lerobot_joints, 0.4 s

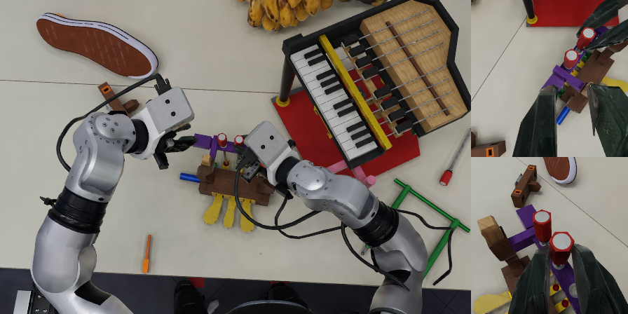R joints -67 -36 30 -9 74 59 -14, 362 24 162, 59 65 -48, 74 -67 1, 16. L joints -97 65 -59 19 -48 51 -66, 360 107 220, 29 -63 -72, -91 -42 0, 23. Camera 87 38 933, 31 0 -95, -2 -100 0
{"right_j1.pos": -66.5, "right_j2.pos": -35.6, "right_j3.pos": 30.4, "right_j4.pos": -9.0, "right_j5.pos": 73.9, "right_j6.pos": 59.0, "right_j7.pos": -13.9, "right_grip.pos": 20, "left_j1.pos": -96.8, "left_j2.pos": 64.9, "left_j3.pos": -58.6, "left_j4.pos": 19.0, "left_j5.pos": -47.6, "left_j6.pos": 51.5, "left_j7.pos": -65.7, "left_grip.pos": 28}

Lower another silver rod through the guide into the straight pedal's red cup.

{"right_j1.pos": -68.3, "right_j2.pos": -35.5, "right_j3.pos": 28.5, "right_j4.pos": -8.6, "right_j5.pos": 77.4, "right_j6.pos": 62.8, "right_j7.pos": -16.6, "right_grip.pos": 0, "left_j1.pos": -96.8, "left_j2.pos": 64.9, "left_j3.pos": -58.6, "left_j4.pos": 19.0, "left_j5.pos": -47.6, "left_j6.pos": 51.5, "left_j7.pos": -65.7, "left_grip.pos": 28}
